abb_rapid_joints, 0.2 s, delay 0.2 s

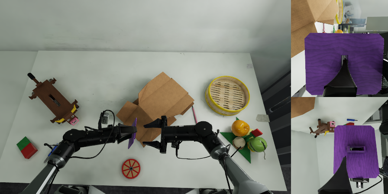R joints 20 84 -50 81 61 72, 231 -11 227, 3 94 -35, -100 6 8, 62. L joints -13 73 -40 -90 60 26, 238 46 241, 22 -94 -25, 6 -25 97, 58. Camera 62 -21 943, 42 2 -91, 2 -100 -2
T_ROB_R: MoveAbsJ [20.2,84.4,-50.0,80.8,61.1,71.9], vmax, fine, tool0;
T_ROB_R: g_MoveTo 62.4;
T_ROB_L: MoveAbsJ [-13.0,73.3,-40.1,-89.6,59.9,26.3], vmax, fine, tool0;
T_ROB_L: g_MoveTo 58.0;

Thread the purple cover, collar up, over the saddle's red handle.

T_ROB_R: MoveAbsJ [25.2,87.3,-51.1,84.2,56.0,70.7], vmax, fine, tool0;
T_ROB_L: g_MoveTo 47.2;
